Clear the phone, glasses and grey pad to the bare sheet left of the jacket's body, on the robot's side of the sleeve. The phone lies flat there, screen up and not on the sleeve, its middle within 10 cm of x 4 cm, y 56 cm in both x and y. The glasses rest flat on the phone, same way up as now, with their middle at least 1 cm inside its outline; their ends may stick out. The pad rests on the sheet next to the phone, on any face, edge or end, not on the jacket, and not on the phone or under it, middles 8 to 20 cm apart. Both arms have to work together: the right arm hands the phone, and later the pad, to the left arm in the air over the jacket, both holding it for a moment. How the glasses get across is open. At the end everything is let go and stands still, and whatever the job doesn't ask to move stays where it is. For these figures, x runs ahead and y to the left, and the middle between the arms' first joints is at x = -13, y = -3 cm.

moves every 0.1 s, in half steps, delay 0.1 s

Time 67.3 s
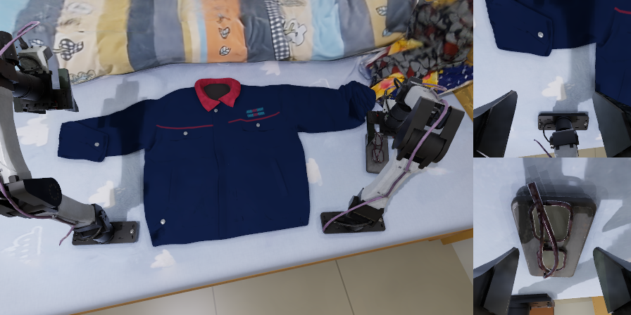C564 R631732380500600506599500487087 L379664374498587550600498508087

hold
hold
R498500494
R496502494
R496502494
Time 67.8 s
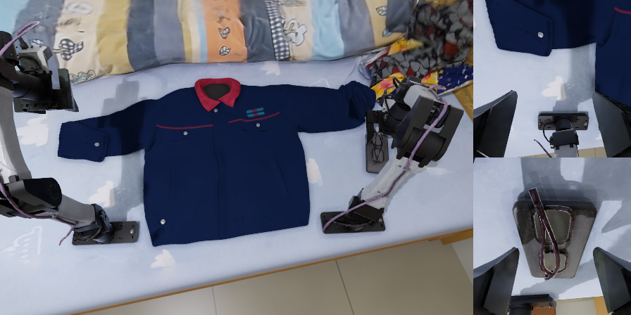C564 R631732381501600506599500486087 L379664374498587550600498508087

R498502496
R498502496
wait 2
R498506498
R498510496498500502500
R498516496496500504500
R498520494496502504500
R498518496
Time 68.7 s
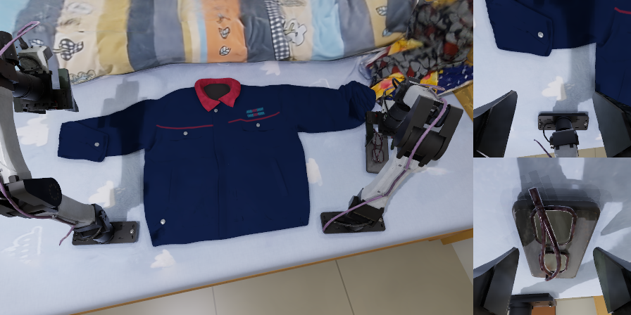C564 R630733380500600504599501486087 L379664374498587550600498508087

R498516496498504502500
R498512498
R500510498
R500508500
R500506500
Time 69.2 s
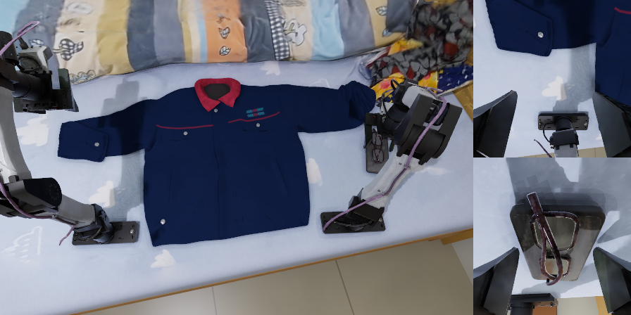C564 R630735379499600502599502485087 L379664374498587550600498508087

R500506500
R500506500
R500506500
R500506500
R500504500
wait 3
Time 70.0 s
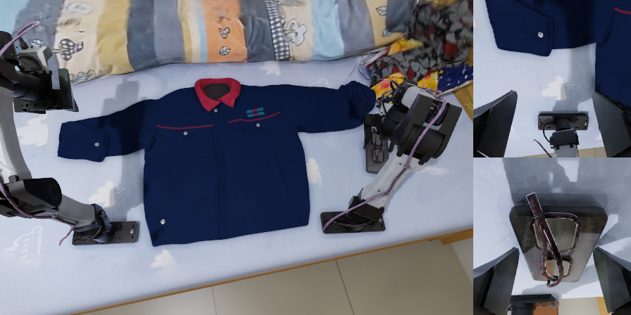C564 R630736379499600501599502484087 L379664374498587550600498508087

hold
R500500500500500502460
R500500500500498502460
R500500500500498502460
R498500502500498500460
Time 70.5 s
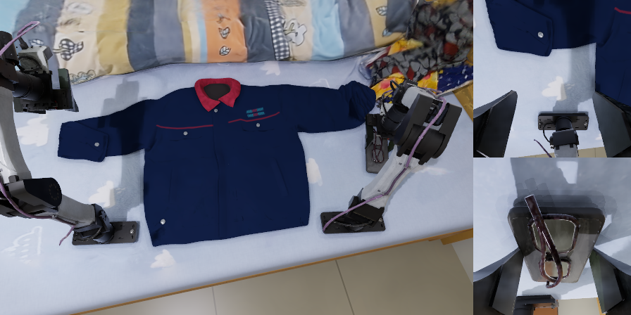C564 R630736379499600502599501484076 L379664374498587550600498508087

R498500502500498500460
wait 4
R500492500 L508504500500502500500
R500486500 L516508499502504500500
R500468500 L538518498504510500500
R500448500 L556522497508516500500
R488426499500502500490 L582526496516522501500
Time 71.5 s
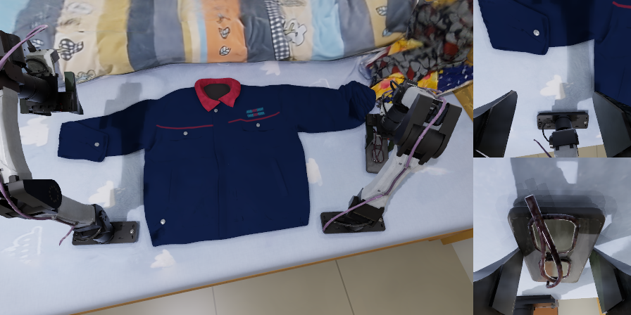C564 R630736379499600502599501484076 L381667374500588548600497505087

R474408501500506500490 L596530499520524501500
R438404497500512500490 L610538504524526499500
R408402495502518500490 L616540510526526497500
R374410492504528498490 L617542514526526495500
R354422491504536498490 L619540518528526495500
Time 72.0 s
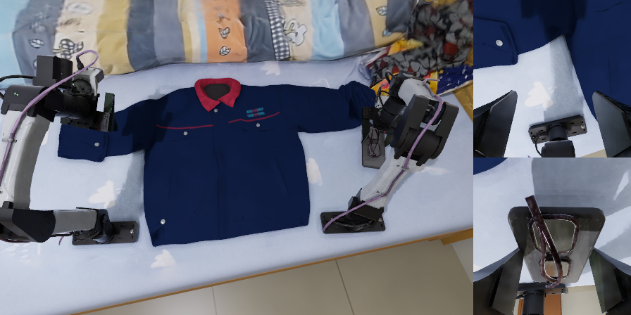C564 R621727381499600500598501482076 L406678369513585550598497479087

R341438486502544500490 L621538520528524493500
R335452480498548502490 L623538520528524491500
R337460476496552502490 L625536522529524487500
R337464478498554502490 L627536522529524485500
R339464482500556500490 L629534523527524483500
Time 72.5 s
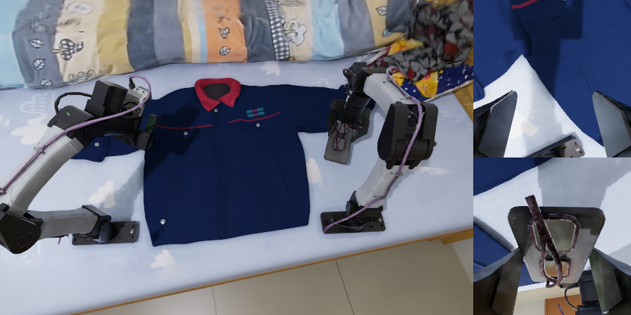C564 R592721383500600502595500469076 L429690368526582552590498457087

R339464486502558500490 L635536523525526483500
R340464494504558500490 L637542523521526485500
R340468502504558502490 L639546519519526485500
R342478502500558502490 L641542515519528485500
R342484500496556500490 L642540513517528483500
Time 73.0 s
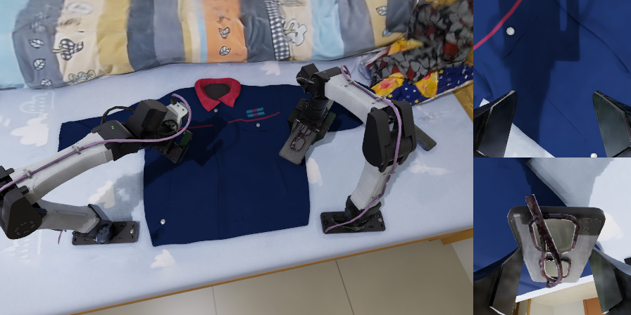C564 R555718381501600504584501445076 L457703366544575549576498435087

R346482498496556500490 L638536511515528485500
R348480498498554500490 L634534509513528485500
R370478495498550500490 L620524506511526487500
R392476495498544500490 L610506510513524485500
R430478494496536500490 L591484513513520483500
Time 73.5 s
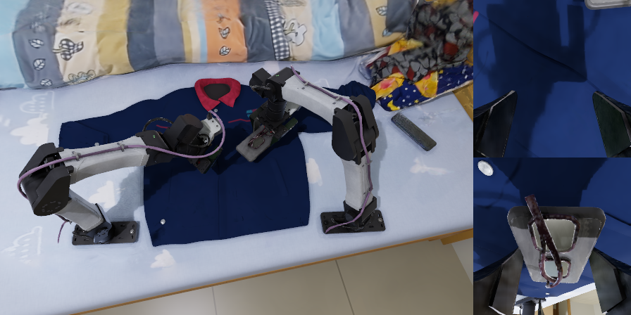C564 R523719382501600504568502427076 L478717365552574543564499423087

R456478496496528498490 L574476512513516483500
R482478493496520498490 L554474511509512486500
R492478494498514500490 L540476510507510488500
R498478492498508500490 L534478508506508490500
R498478492 L530480508506508490500
